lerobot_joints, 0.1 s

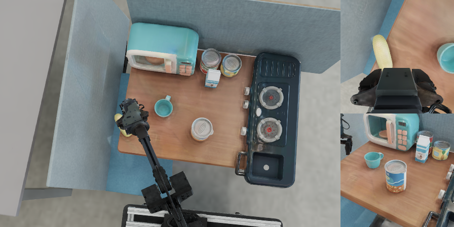R joints 30 20 4 5 66 1, 306 189 83, -6 6 -100, 44 -90 -8, 53. Camera 123 54 1099, 21 2 -98, 10 -100 0
{"j1.pos": 29.7, "j2.pos": 20.3, "j3.pos": 3.7, "j4.pos": 5.1, "j5.pos": 65.6, "j6.pos": 1.2, "grip.pos": 100}

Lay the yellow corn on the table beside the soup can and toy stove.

{"j1.pos": 33.0, "j2.pos": 22.9, "j3.pos": 2.3, "j4.pos": 4.2, "j5.pos": 63.8, "j6.pos": -1.1, "grip.pos": 100}
